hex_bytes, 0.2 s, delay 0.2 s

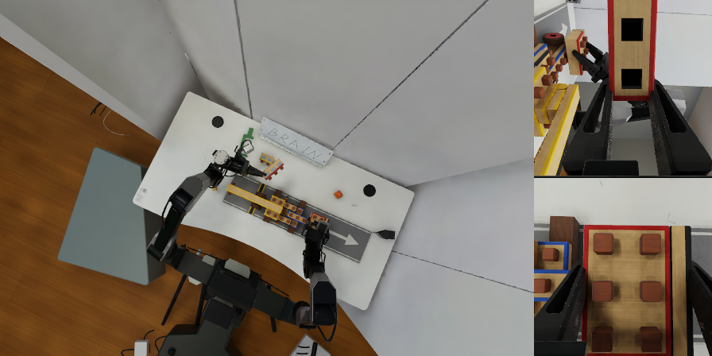R 224 1328 -59, 28 71 65, 92 0 -39, 79. L -14 1226 143, 95 -2 -33, 0 -100 7, 31. Camera 1430, 0 99 11, 100 0 0

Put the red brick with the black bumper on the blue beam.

75B8218217DF78F7DD9B77FD8187ED7FE802813FF2
